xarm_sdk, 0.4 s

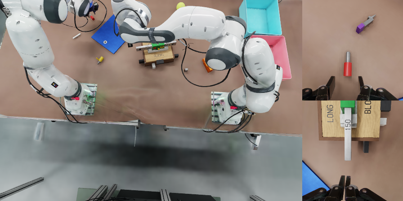R 304 170 171, 0 0 -100, -97 -23 0, 3. L 604 502 75, 30 24 -93, 64 -77 0, 43. Camera -246 9 1035, 22 1 -98, 6 -100 0
right.set_servo_cartesian([303.8, 170.2, 170.7, -179.8, 0.2, -76.5])
right.set_gripper_position(34)
left.set_servo_cartesian([603.7, 502.4, 74.7, 179.8, -22.3, 39.5])
left.set_gripper_position(432)

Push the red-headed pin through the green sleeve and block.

right.set_gripper_position(29)
left.set_servo_cartesian([611.7, 510.2, 45.8, 180.5, -22.3, 38.3])
left.set_gripper_position(438)
